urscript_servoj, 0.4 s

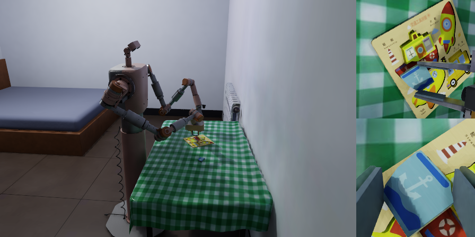R joints 146 -100 -141 -57 58 71 -37, 453 140 43, 7 60 -80, 99 -11 1, 40. L joints -110 -89 108 -121 -31 109 -41, 492 225 155, 30 -49 -82, -1 -86 51, 78. Camera 513 -1776 863, -10 93 -34, 99 10 0
servoj([2.5499, -1.7494, -2.4550, -0.9866, 1.0038, 1.2364, -0.6523]) # right
rq_move(124) # right
servoj([-1.9192, -1.5519, 1.8814, -2.1202, -0.5361, 1.8945, -0.7188]) # left
rq_move(0) # left

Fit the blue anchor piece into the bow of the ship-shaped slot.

servoj([2.5521, -1.7332, -2.4934, -0.9810, 1.0329, 1.2086, -0.6461]) # right
rq_move(139) # right
